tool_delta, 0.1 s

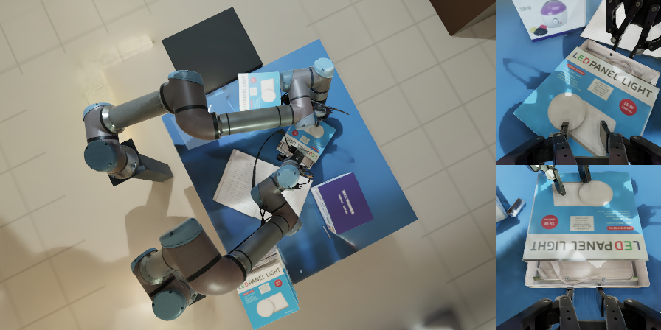R 197 1394 151, 18 94 29, 84 1 -55, 34. L 280 1371 315, 2 88 -47, -100 1 -3, 45. Camera 1420, 0 100 10, 100 0 0

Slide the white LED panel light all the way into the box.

R512501503500500500501 L500500500500500500499
